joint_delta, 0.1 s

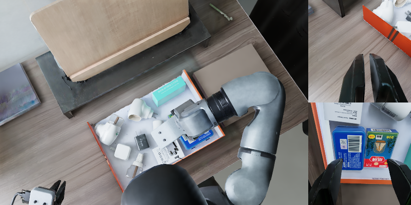R joints -102 -62 87 -41 62 76 26, 193 -135 91, 1 -6 -100, 100 4 1, 54. L joints 35 64 34 -32 -49 23 -39, 204 210 114, 60 -56 -58, -68 -74 2, 7. Camera 90 13 975, 22 -11 -97, -46 -89 0

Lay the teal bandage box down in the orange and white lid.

R475484541526452448563498 L500500500500500500500499
